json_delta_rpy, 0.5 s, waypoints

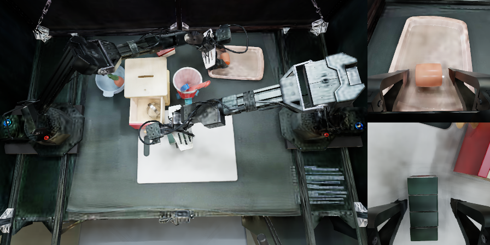R -32 10 29, -5 18 -98, 97 24 0, 62. L 277 -184 33, 2 -77 -63, -100 -3 0, 63. Camera -185 -16 793, 25 1 -97, -2 -100 -1

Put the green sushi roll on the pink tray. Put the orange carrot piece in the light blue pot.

{"right": {"position": {"x": -4.3, "y": -2.8, "z": -2.4}, "rotation": {"roll": -0.3, "pitch": 0.0, "yaw": 0.1}, "grip": 0.83}, "left": {"position": {"x": -0.6, "y": 0.8, "z": -7.2}, "rotation": {"roll": 0.5, "pitch": 0.2, "yaw": -0.1}, "grip": 0.86}}
